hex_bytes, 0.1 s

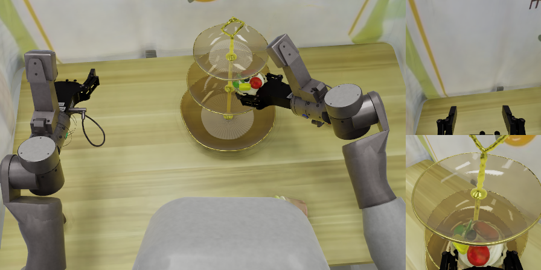R 104 885 665, -62 52 59, 69 1 72, 55. L -262 805 638, 5 28 96, 100 -2 -5, 70. Camera 1047, 0 85 52, 100 0 0

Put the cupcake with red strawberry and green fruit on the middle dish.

7F77FD810800800800CC2800800800800800800000
